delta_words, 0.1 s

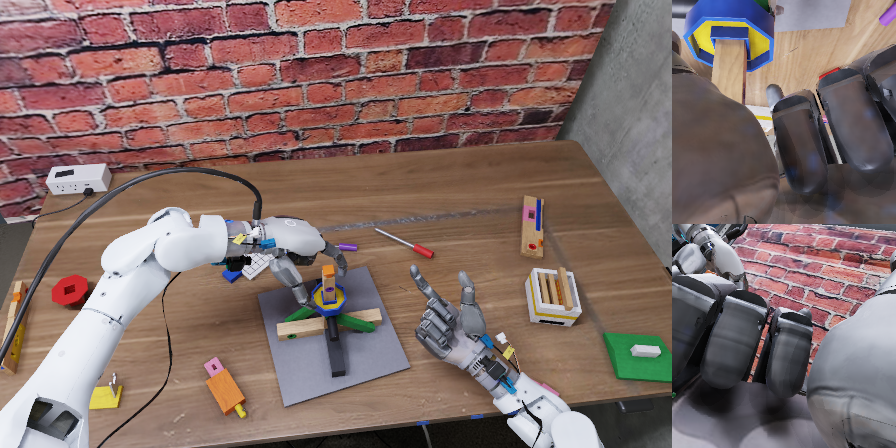R 168 650 432, -39 -90 18, 80 -43 -43, 73, tips -68 -124 232, -66 -210 232, -26 -147 132, -5 -150 127, 11 -158 120. L -27 720 461, 20 97 -16, 59 1 81, 73, tips -84 127 218, -83 213 217, -34 149 119, -14 153 120, 4 157 115. Camera 873, 0 76 65, 100 0 0

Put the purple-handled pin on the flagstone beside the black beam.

R right 0 open 3i500500500m500500500r500500500l500500500 L left 3 up 7 away 3 tipaway 0 open 3m500500500l500500500
